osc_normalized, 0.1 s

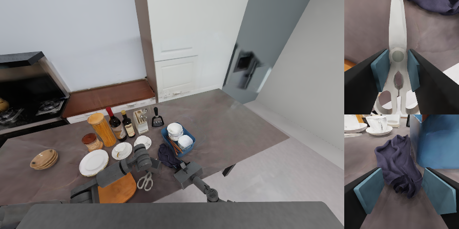R 424 -30 40, 71 49 -51, 56 -83 0, 57. L 377 143 74, 9 -2 -100, -29 -96 0, 26. Base. Camera 70 4 798, 75 1 -66, -1 -100 -1

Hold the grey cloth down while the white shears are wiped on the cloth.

[0.000, -0.003, -0.005, -0.004, 0.000, 0.000, -0.37, 0.020, -0.034, -0.001, -0.001, 0.000, -0.072, 1.00, 0.000, 0.000, 0.000]
